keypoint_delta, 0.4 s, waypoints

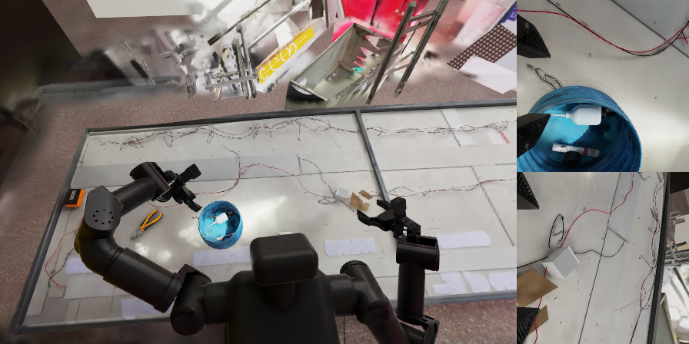R 484 1068 411, -34 62 71, 91 2 42, 103. L -274 1090 426, 32 95 1, 54 -17 -83, 65. Camera 1229, 1 88 48, 100 -1 0

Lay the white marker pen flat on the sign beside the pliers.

L580429401441514470474504498
